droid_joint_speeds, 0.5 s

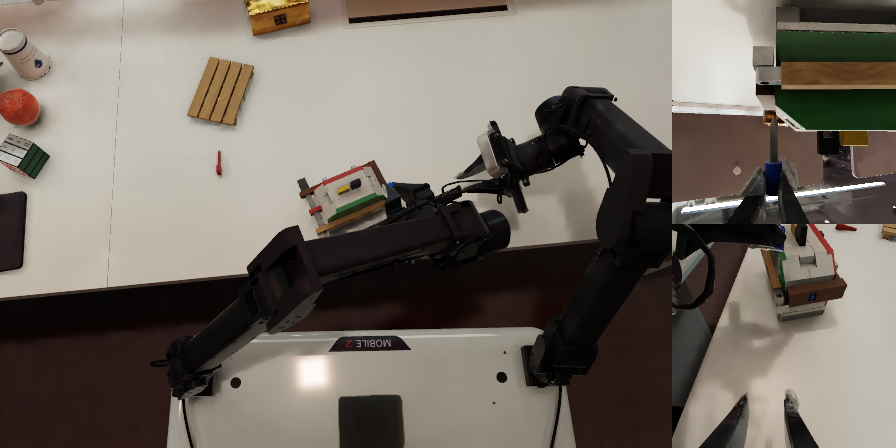R joints -4 115 79 -75 -56 -117, 316 -185 95, -15 84 -52, 98 18 0, 20. L joints -70 131 113 -78 -60 83, 291 -46 132, 76 34 -55, -41 91 1, 10. Camera -36 55 902, 33 0 -95, -3 -100 -1

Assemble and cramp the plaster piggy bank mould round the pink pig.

[0.00, 0.00, 0.00, 0.00, 0.00, 0.00, 0.75, -0.02, 0.03, -0.08, 0.12, -0.03, 0.00, 1.00]
